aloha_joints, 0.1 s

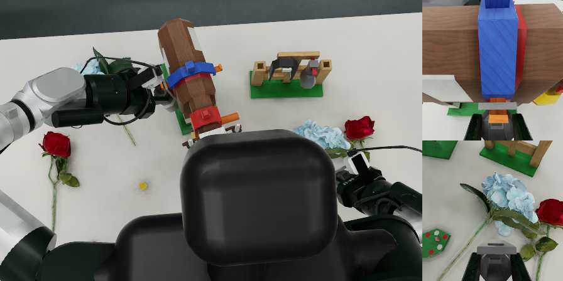R joints 38 -53 -1 -127 -50 24 -105, 171 -316 144, 53 27 -80, 43 -90 -2, 32. L joints -81 71 -95 -91 -13 -24 12, 402 122 226, 20 -75 -63, -97 -25 0, 31. Camera 60 26 1192, 22 -2 -98, -8 -100 0
[-1.421, 1.237, -1.655, -1.587, -0.230, -0.420, 0.204, 0.36, 0.656, -0.930, -0.009, -2.224, -0.869, 0.413, -1.833, 0.37]

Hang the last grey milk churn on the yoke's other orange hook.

[-1.421, 1.237, -1.655, -1.587, -0.230, -0.420, 0.204, 0.00, 0.675, -1.201, 0.058, -2.217, -1.049, 0.243, -1.946, 0.00]
